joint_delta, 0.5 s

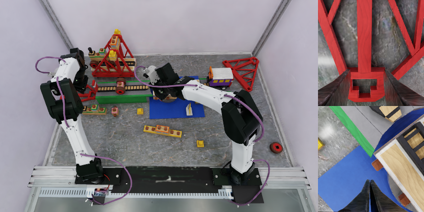R joints 41 114 86 -18 -7 -7, 374 48 108, 44 55 -71, 78 -62 0, 0. L joints 13 129 109 -62 -29 -75, 440 460 61, 2 50 -87, 100 0 2, 33. Camera -110 4 850, 49 3 -87, 1 -100 -3

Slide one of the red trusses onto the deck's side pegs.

L500504500495501501499
